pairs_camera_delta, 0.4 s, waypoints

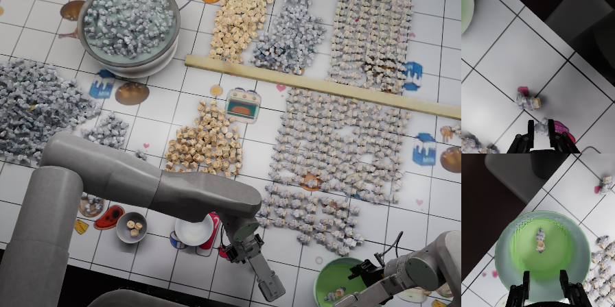R 279 283 918, -23 42 88, -50 -82 27, 42. L 40 248 1042, 12 51 85, -86 48 -16, 20. Camera 1104, 0 -31 -95

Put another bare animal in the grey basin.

R: grip=-1 | L: position x=-50 y=-122 z=-64 rotation rx=-5.6 ry=-2.7 rz=-26.7 grip=-16
